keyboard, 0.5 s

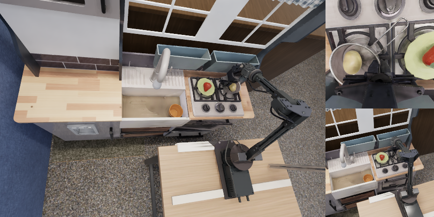R 494 649 408, 6 100 2, -100 6 -2, 5. Camera 700, 23 91 34, 97 -25 0

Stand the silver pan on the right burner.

> d2 f2 z18
